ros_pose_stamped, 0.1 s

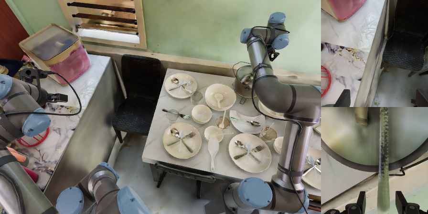R 770 -701 215, 1 -19 -98, 75 65 -11, 45. L 373 439 434, 49 2 -87, 0 -100 -2, 88. Camera -118 -6 1075, 56 -1 -83, -5 -100 -3
right_pose: {position: {x: 0.7696, y: -0.7014, z: 0.2149}, orientation: {x: 0.410, y: 0.907, z: -0.083, w: 0.043}}
right_gripper: {position: 0.0451}
left_pose: {position: {x: 0.3735, y: 0.4389, z: 0.4341}, orientation: {x: -0.967, y: 0.002, z: -0.255, w: 0.010}}
left_gripper: {position: 0.0876}

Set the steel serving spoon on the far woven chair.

right_pose: {position: {x: 0.7764, y: -0.7059, z: 0.1878}, orientation: {x: 0.405, y: 0.908, z: -0.098, w: 0.042}}
right_gripper: {position: 0.0454}
